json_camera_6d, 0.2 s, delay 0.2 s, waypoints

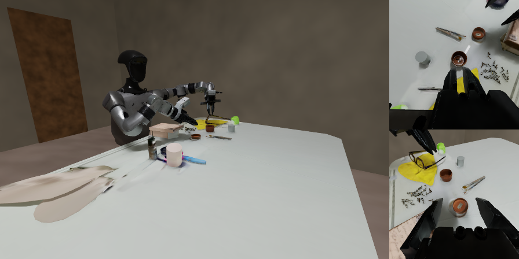R -11 -35 957, 72 38 58, 53 24 -81, 65. L 92 -94 1108, -1 91 -41, -100 -2 -1, 11. Camera 317, 0 -96 -28
{"right": {"position": [-0.011, -0.035, 0.957], "rotation": [0.446, -0.895, 0.026, 0.533, 0.242, -0.811], "gripper": 0.065}, "left": {"position": [0.092, -0.094, 1.108], "rotation": [0.013, -0.407, -0.914, -1.000, -0.015, -0.007], "gripper": 0.011}}

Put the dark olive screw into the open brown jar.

{"right": {"position": [-0.017, -0.038, 0.942], "rotation": [0.436, -0.900, 0.008, 0.513, 0.242, -0.823], "gripper": 0.066}, "left": {"position": [0.092, -0.095, 1.108], "rotation": [0.014, -0.409, -0.913, -1.000, -0.009, -0.012], "gripper": 0.011}}
